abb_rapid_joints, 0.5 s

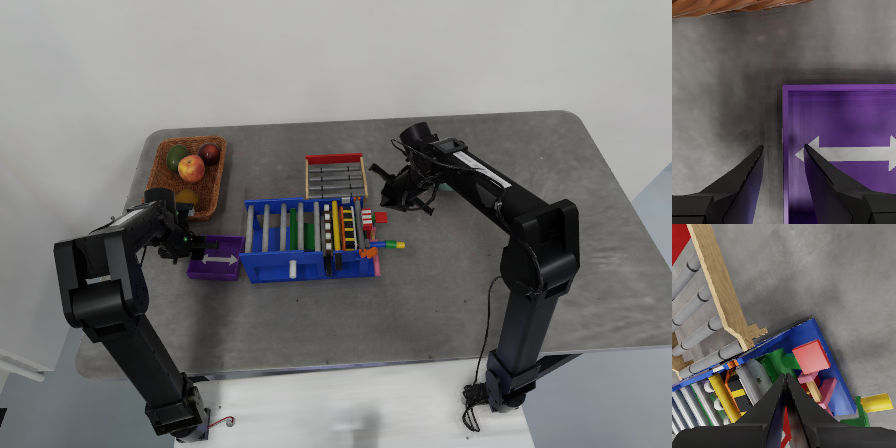R joints 16 106 90 -48 -21 53, 412 -123 140, 27 41 -87, -45 -75 -49, 0. L joints 8 107 67 -34 6 16, 385 350 24, 25 -4 -97, -14 -99 0, 29. Camera -134 23 865, 57 -4 -82, -8 -100 -1
T_ROB_R: MoveAbsJ [16.0,106.4,90.1,-47.7,-20.8,52.7], vmax, fine, tool0;
T_ROB_R: g_MoveTo 0.0;
T_ROB_L: MoveAbsJ [8.2,106.7,67.4,-34.0,5.6,15.5], vmax, fine, tool0;
T_ROB_L: g_MoveTo 28.9;

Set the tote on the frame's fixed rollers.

T_ROB_L: MoveAbsJ [8.2,106.5,67.4,-34.3,5.8,15.5], vmax, fine, tool0;
T_ROB_L: g_MoveTo 0.0;
